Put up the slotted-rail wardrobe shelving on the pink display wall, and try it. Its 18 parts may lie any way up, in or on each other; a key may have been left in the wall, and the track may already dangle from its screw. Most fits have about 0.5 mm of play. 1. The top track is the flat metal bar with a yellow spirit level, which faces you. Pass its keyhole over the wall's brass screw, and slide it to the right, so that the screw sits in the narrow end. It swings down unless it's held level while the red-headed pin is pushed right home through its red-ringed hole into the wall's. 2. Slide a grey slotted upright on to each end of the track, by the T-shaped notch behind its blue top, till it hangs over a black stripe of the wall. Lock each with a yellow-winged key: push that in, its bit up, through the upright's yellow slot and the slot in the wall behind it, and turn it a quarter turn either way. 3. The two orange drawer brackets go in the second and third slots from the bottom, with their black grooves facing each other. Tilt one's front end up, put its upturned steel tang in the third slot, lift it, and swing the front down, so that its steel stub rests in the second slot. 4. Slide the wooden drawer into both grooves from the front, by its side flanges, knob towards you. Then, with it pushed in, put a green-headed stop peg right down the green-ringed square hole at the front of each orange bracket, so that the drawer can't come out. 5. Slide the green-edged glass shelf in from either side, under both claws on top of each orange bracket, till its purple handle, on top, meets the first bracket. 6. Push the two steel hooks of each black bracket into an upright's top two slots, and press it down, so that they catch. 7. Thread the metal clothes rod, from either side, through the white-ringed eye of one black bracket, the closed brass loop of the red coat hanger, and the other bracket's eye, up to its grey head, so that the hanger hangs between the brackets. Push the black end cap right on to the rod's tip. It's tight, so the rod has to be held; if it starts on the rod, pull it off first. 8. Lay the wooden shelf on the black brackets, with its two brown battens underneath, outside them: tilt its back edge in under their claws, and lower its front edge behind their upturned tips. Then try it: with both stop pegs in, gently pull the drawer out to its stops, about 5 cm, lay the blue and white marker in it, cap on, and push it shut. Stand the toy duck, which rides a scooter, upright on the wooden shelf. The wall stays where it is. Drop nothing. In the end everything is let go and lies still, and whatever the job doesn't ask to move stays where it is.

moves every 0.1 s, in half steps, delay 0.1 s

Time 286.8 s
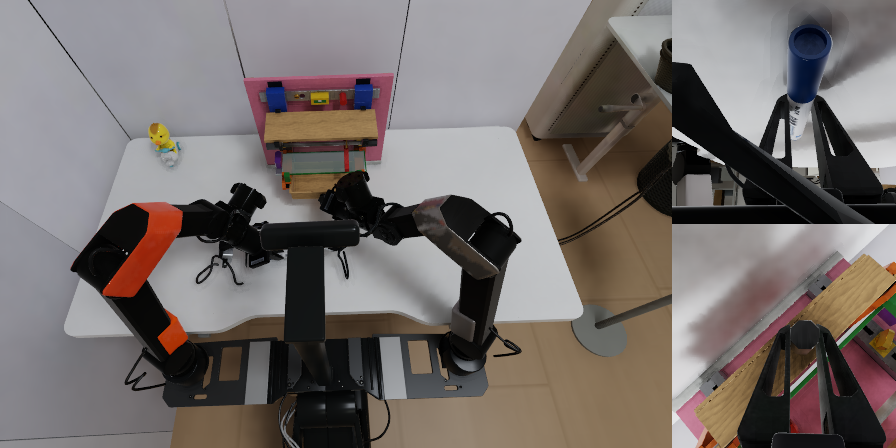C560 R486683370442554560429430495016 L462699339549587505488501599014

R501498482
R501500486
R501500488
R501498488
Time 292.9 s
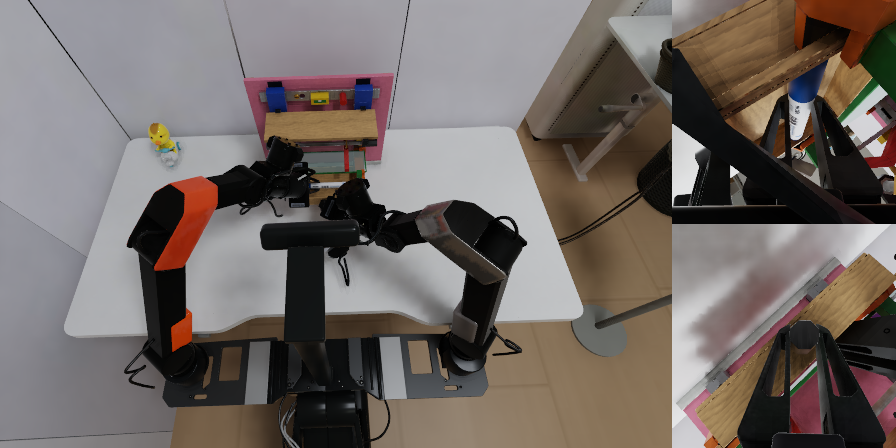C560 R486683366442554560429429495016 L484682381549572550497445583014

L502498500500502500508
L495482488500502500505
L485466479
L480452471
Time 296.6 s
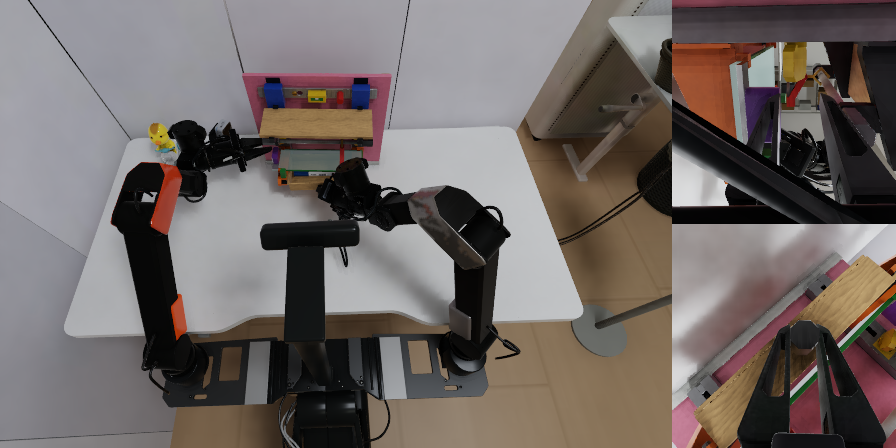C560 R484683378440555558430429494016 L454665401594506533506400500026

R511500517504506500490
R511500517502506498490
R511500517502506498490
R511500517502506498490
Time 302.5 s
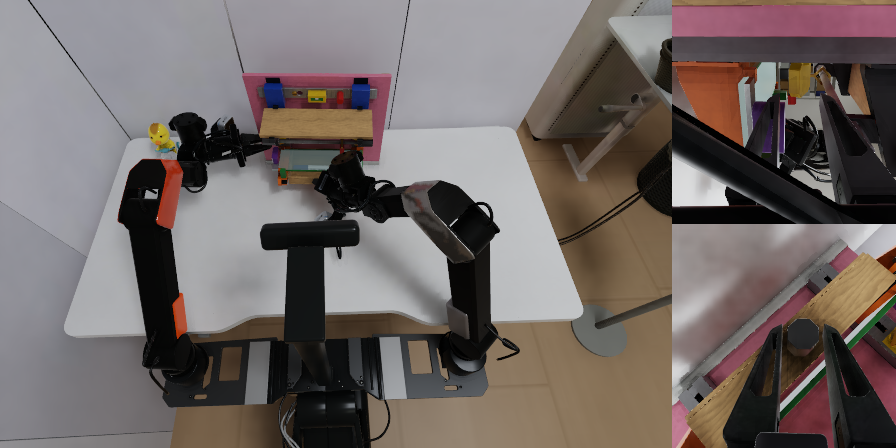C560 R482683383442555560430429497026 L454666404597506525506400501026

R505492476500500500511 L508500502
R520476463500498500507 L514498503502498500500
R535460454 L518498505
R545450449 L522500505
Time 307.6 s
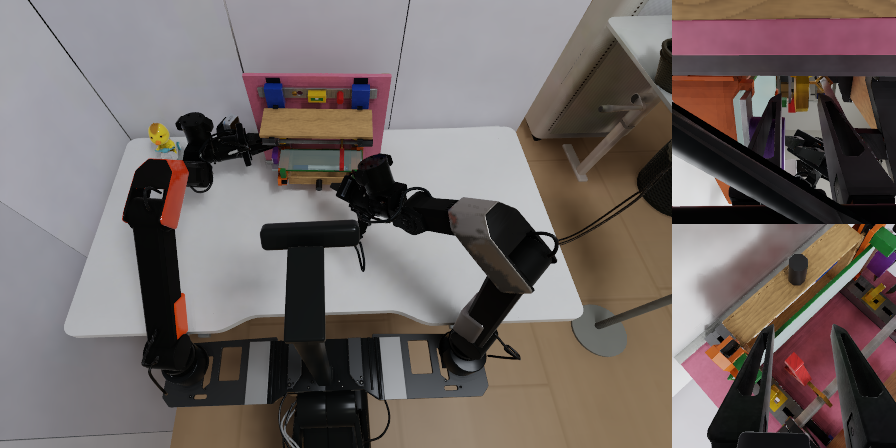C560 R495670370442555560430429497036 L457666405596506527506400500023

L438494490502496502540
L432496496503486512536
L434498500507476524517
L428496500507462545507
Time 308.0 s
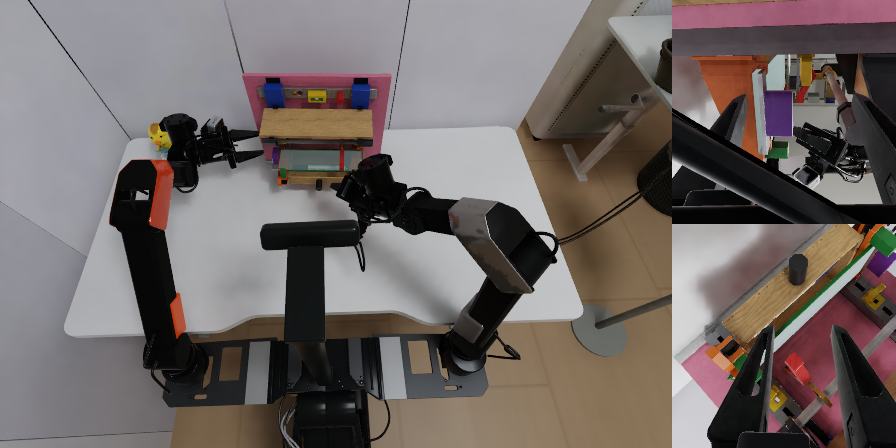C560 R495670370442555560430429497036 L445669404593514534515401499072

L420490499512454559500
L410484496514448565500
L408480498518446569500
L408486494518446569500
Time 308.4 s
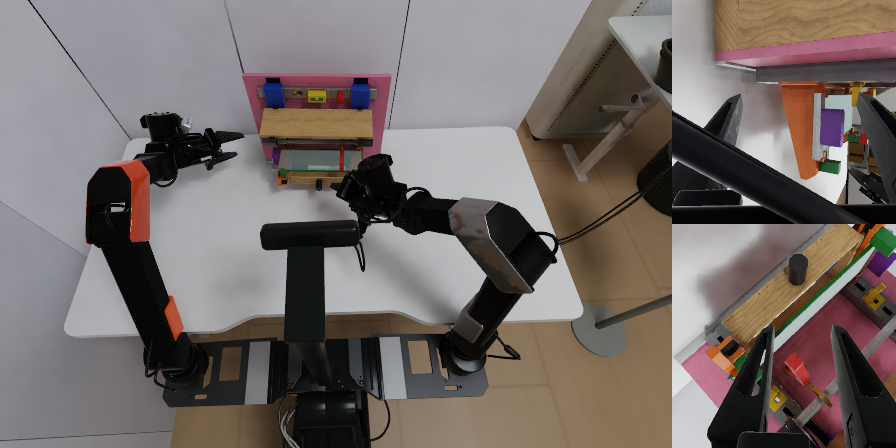C560 R495670370442555560430429497036 L430670406566543562552415503073

L412488495518446569500
L418492495516446569500
L422494495516448569500
L424498497516450569500
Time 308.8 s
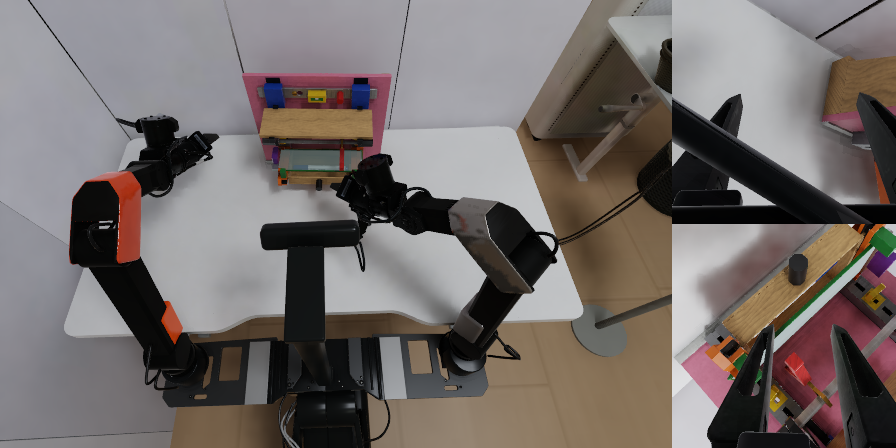C560 R495670370442555560430429497036 L409670406509555583582449525073

L426504497514448569500
L428510504514450567500
L431520510512454563500
L435532518505464546500
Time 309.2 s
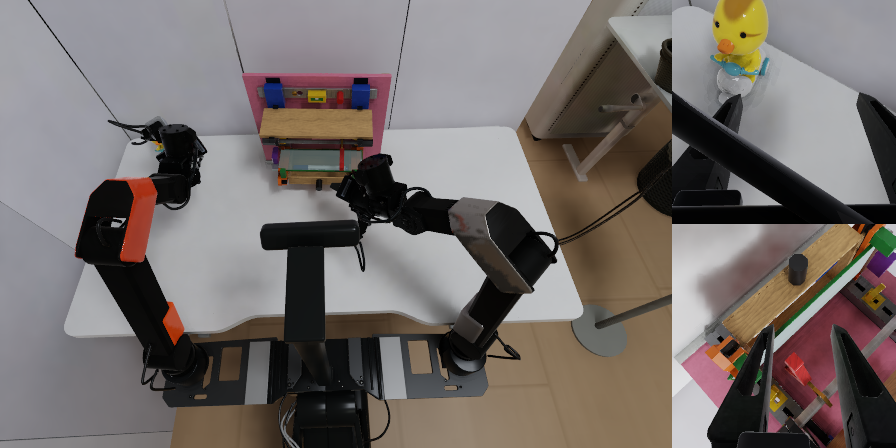C560 R495670370442555560430429497036 L392668406453534582583486554073

L439542522500472532500
L446538527497484516500
L454534529498494506500
L473520520
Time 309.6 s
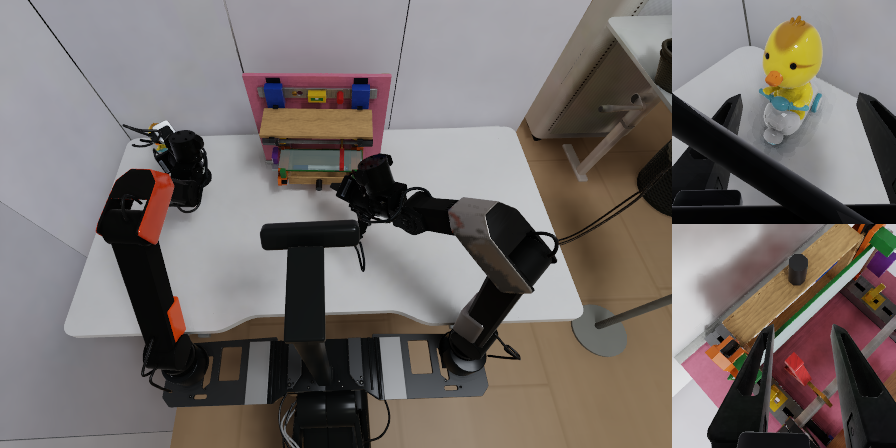C560 R495670370442555560430429497036 L381674411435522573575501566073

L486510507
L496504502
hold
hold
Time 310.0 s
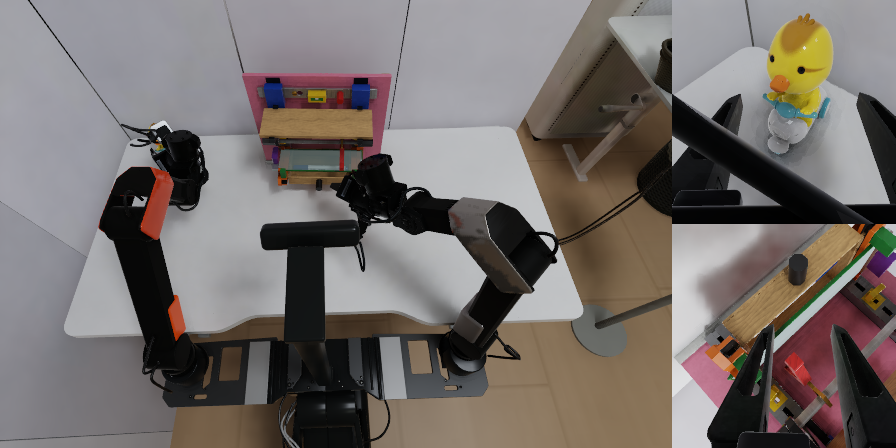C560 R495670370442555560430429497036 L379675412435522573575501567073

hold
L487504519
L474508536500502498500
L467516542
L466522536
L468522532
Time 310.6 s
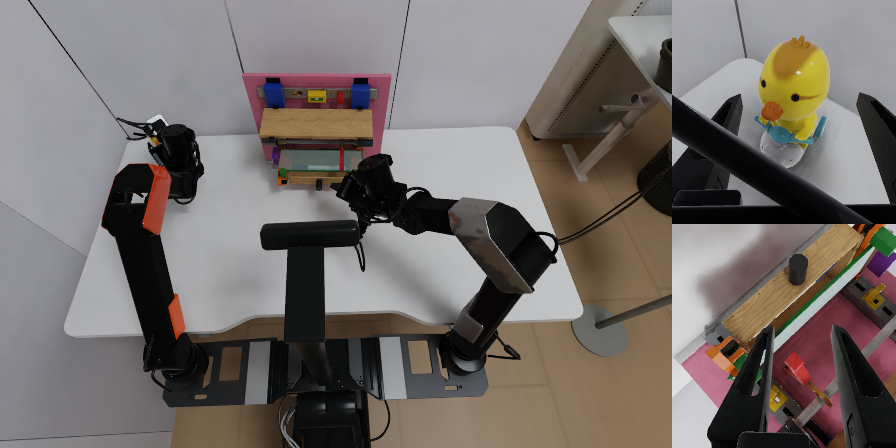C560 R495670370442555560430429497036 L375675419436521574575499566073

L470520530
L472516526
L474516524
L483512515498500498493
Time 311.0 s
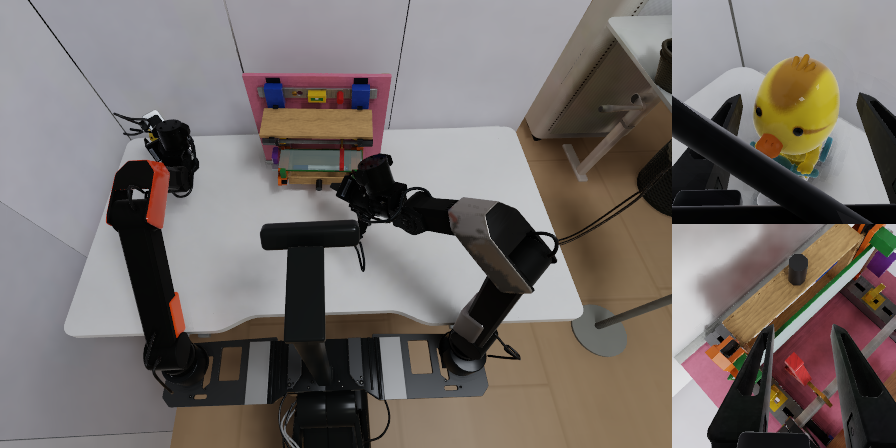C560 R495670370442555560430429497036 L371677423436521574575500566073

L492510507498500498493
L498506502500500500489
L498504502500500500492
L498504502500500500474
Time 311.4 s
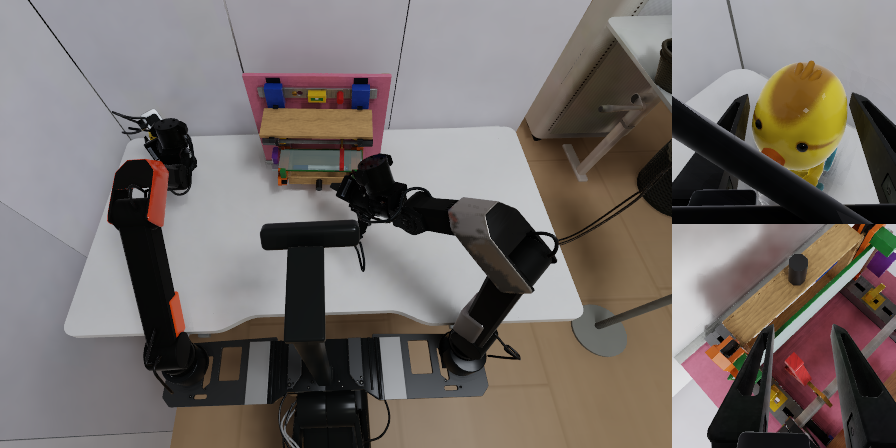C560 R495670370442555560430429497036 L369678425436522574576500566060

L498504500500498500478
L500502500500500500486
L500504500500500500486
L500504500500500500486
hold
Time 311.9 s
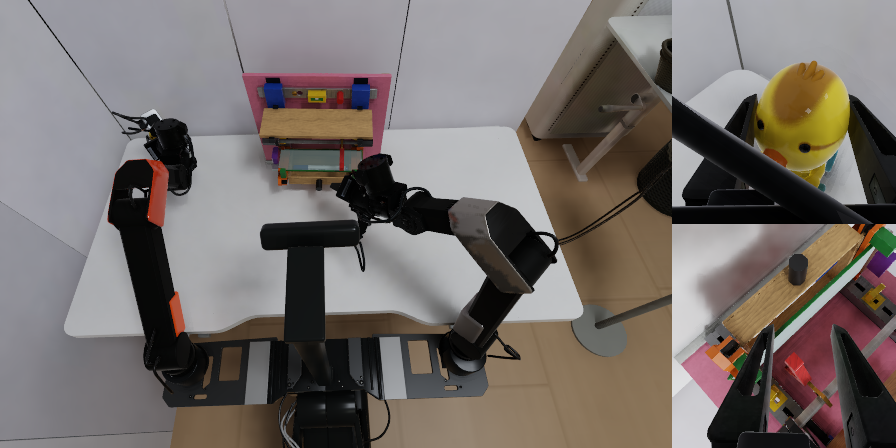C560 R495670370442555560430429497036 L369678425436522574575500566053

hold
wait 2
L504472496
L506442492
L523412487500510500490
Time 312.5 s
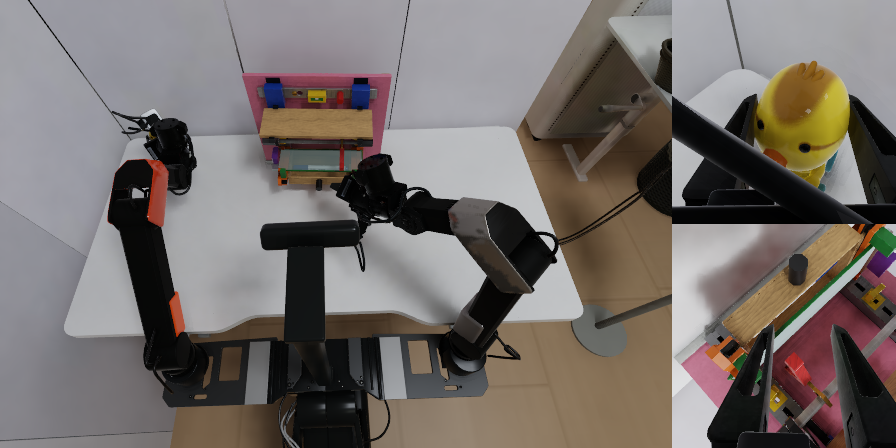C560 R495670370442555560430429497036 L369678425436524573575501566053

L535386484506518498490
L564366470510534499490
L585356457510548501490
L595352448510554501490
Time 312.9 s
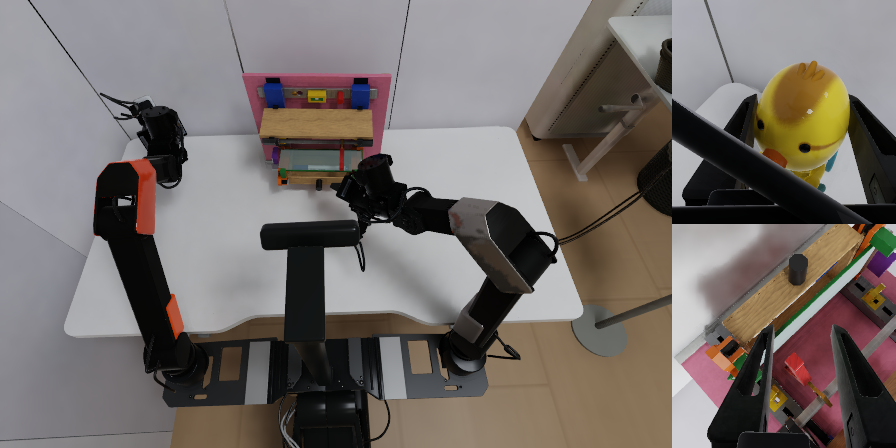C560 R495670370442555560430429497036 L377663421450526582585501552053

L596346444510554499490
L599348454510554499490
L602348464510556499490
L609358463510556499490
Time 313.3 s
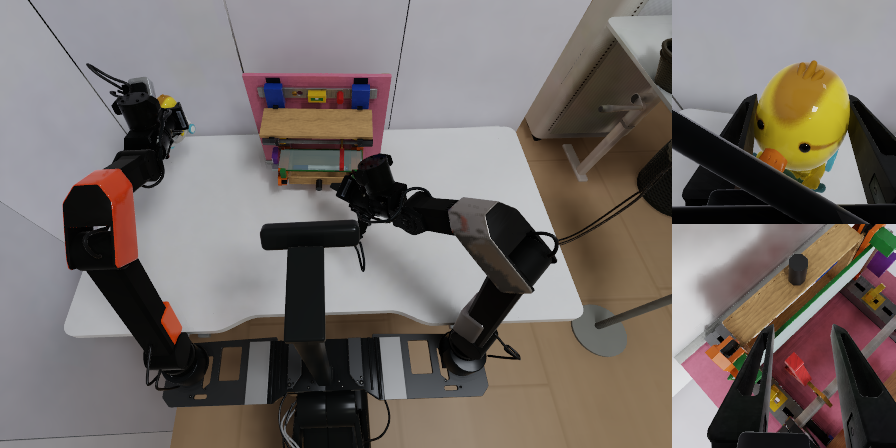C560 R495670370442555560430429497036 L396642414485527595599500516053

L611370455508556498490
L617388447508554498490
L622396443508554498490
L634416446508554500490
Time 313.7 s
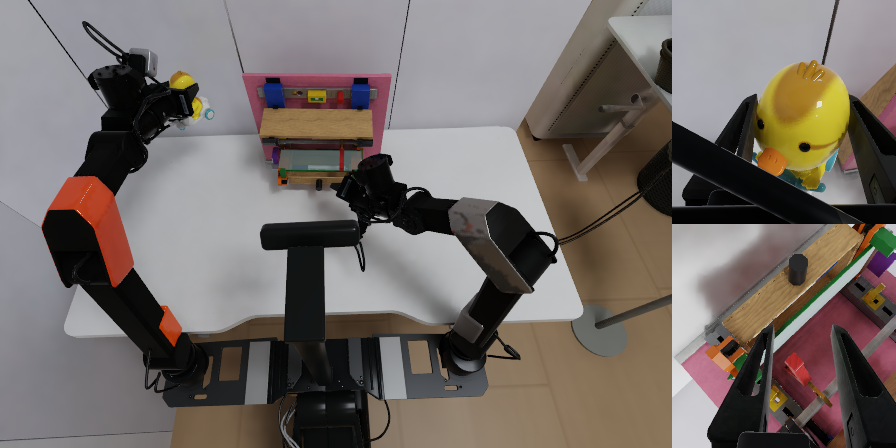C560 R495670370442555560430429497036 L418622406522526594597498478053

L639428450508552498490
L649448461504550498490
L652462473504550500490
L643486483502544500490
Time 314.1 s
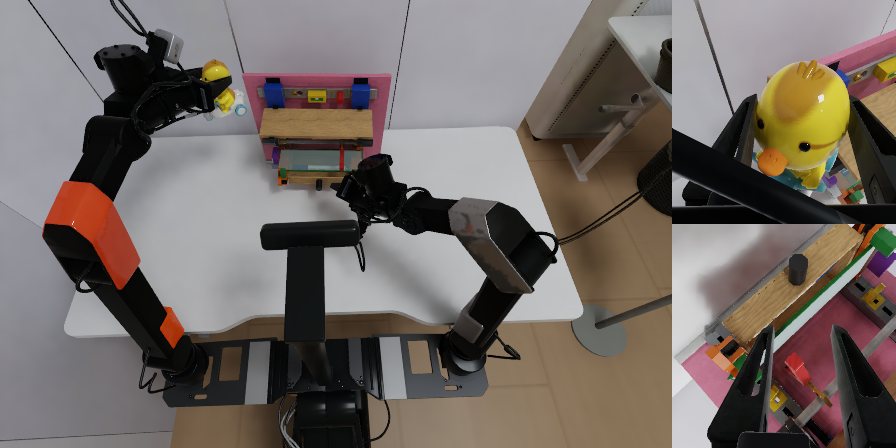C560 R495670370442555560430429497036 L443610397552523582585499447053

L629504490502536500490
L615522495502530500490
L604526498502526500490
L580522499502518500490
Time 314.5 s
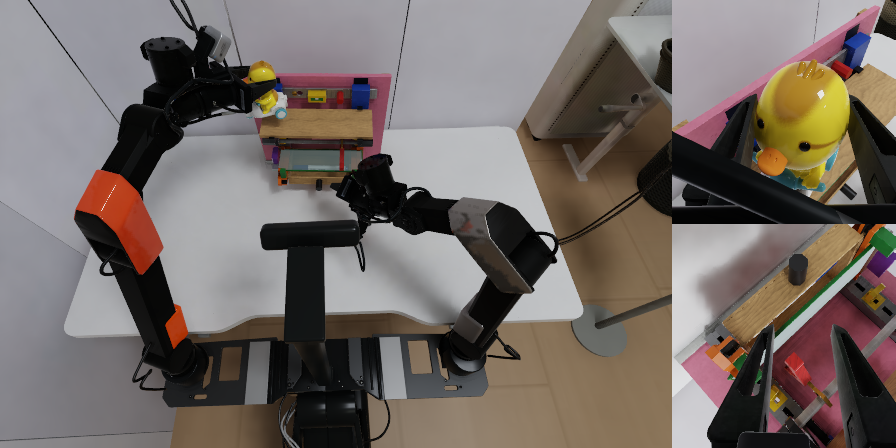C560 R495670370442555560430429497036 L465612396569522569571500430053

L562516500502514498490
L538506498502508498490
L522502497
L512496497
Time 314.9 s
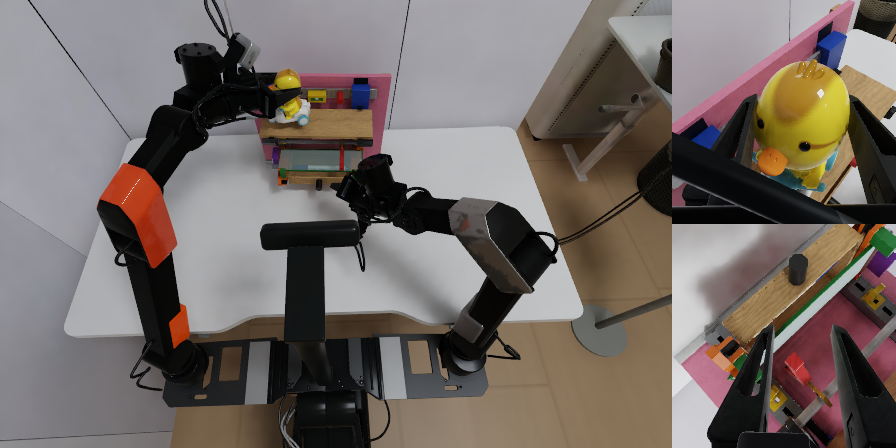C560 R495670370442555560430429497036 L475616397574523564565499424053

L508492497
L506492496
L502492496
L502490496
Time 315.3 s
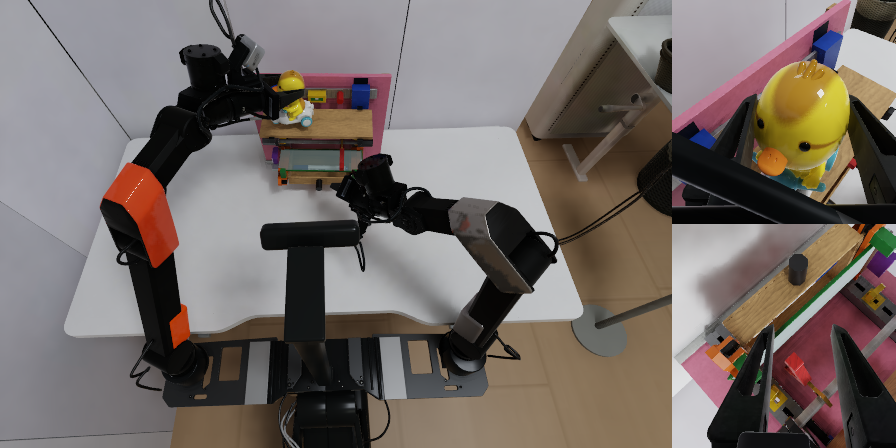C560 R495670370442555560430429497036 L477617397574523563565499424053

L500490496
L500488496
L500488496
L500488496
L500490496
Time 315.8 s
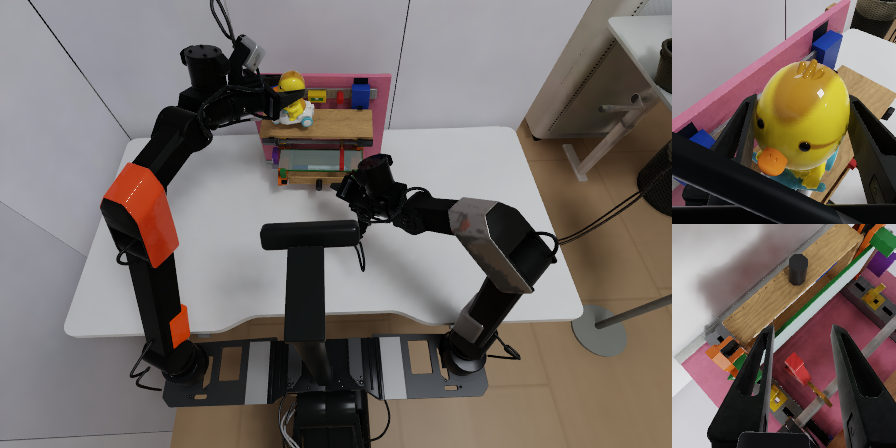C560 R495670370442555560430429497036 L477617396574523563565499424053

L500494498
hold
hold
hold
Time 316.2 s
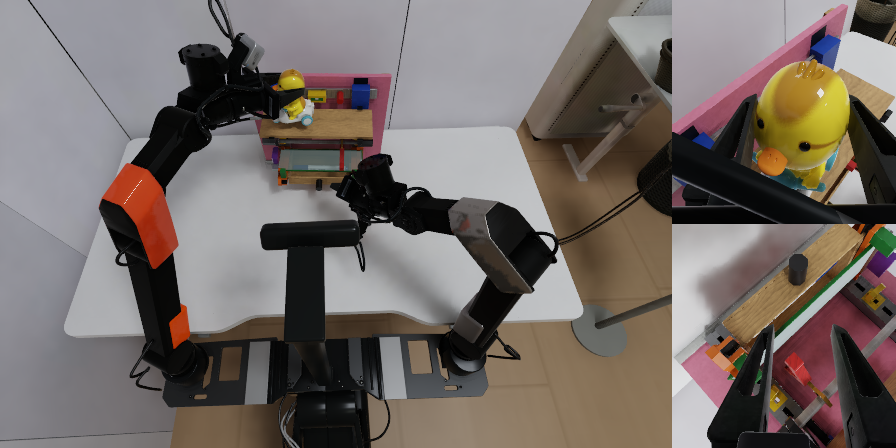C560 R495670370442555560430429497036 L477616396574522563565500424053

L500506502
L500512504
L500512504
L500514502500500502490
L500514502
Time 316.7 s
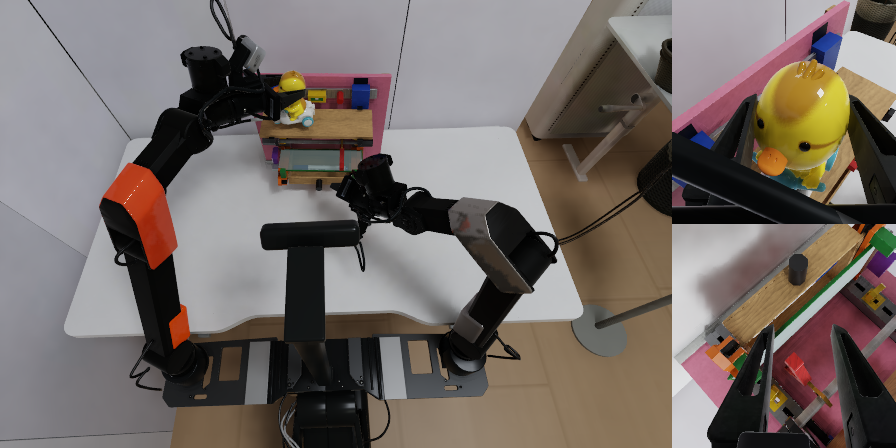C560 R495670370442555560430429497036 L477617397574521563565500424053

L498512500
L498510502
L496508502
L498508500
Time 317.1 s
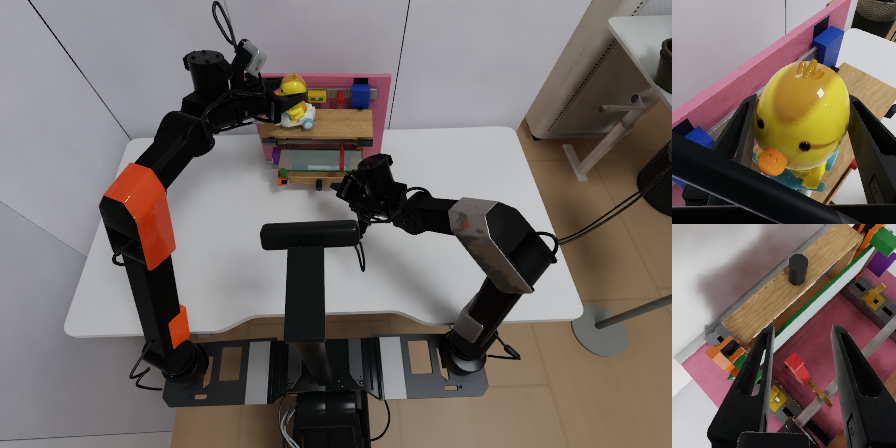C560 R495670370442555560430429497036 L477619397574522563565500424053

L498510500
L498506500
hold
hold
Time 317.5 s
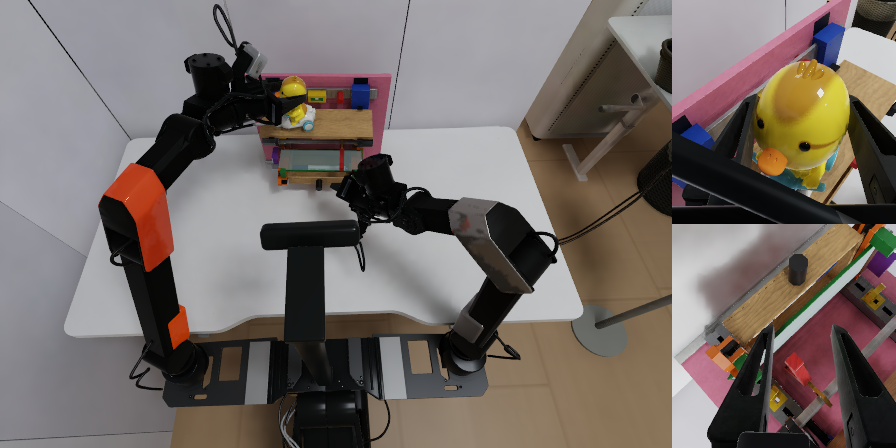C560 R495670370442555560430429497036 L477620397574522563565500424053

hold
L500504500
L500506502
L500506502502502500525
L500504502500500500525
